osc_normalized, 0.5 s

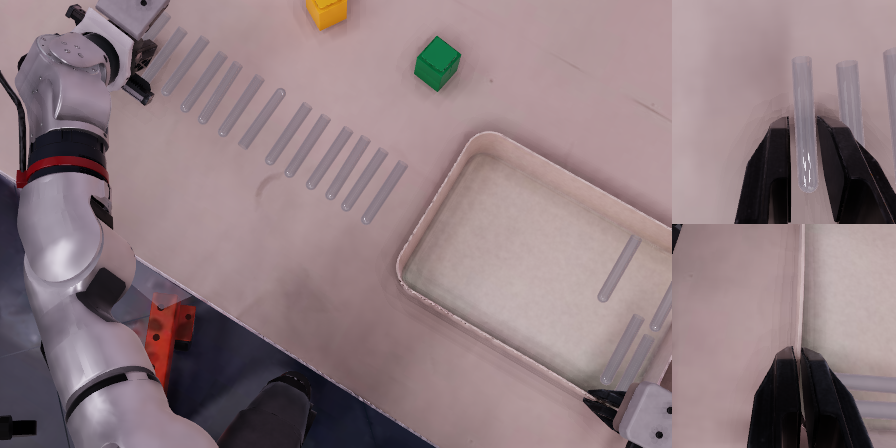R 245 -128 43, 5 76 -65, 99 4 13, 4. L 349 425 13, 60 7 -80, -10 -98 -16, 16. Camera 70 41 922, 22 13 -97, 49 -87 0

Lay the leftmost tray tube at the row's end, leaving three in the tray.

[0.000, 0.000, 0.000, 0.000, 0.000, 0.000, 1.00, -0.006, -0.034, 0.223, 0.013, -0.001, -0.003, 0.63]
